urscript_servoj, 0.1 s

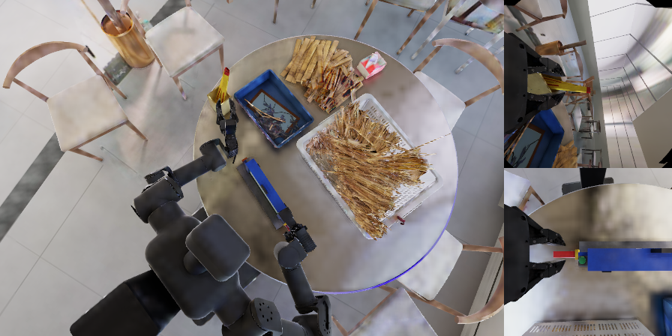R joints -30 -45 66 -131 48 80 91, 316 -149 116, 1 10 -99, 100 -10 0, 37. L joints 5 22 -6 -95 22 1 67, 443 515 189, 50 86 -7, 85 -50 -13, 42. Camera 182 -24 1450, 13 16 -98, 78 -62 0
servoj([-0.5264, -0.7849, 1.1485, -2.2897, 0.8309, 1.3928, 1.5874]) # right
rq_move(167) # right
servoj([0.0910, 0.3813, -0.1093, -1.6652, 0.3843, 0.0249, 1.1674]) # left
rq_move(156) # left

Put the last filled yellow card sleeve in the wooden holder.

rq_move(164) # right
servoj([0.0954, 0.3824, -0.1096, -1.6654, 0.3835, 0.0277, 1.1689]) # left
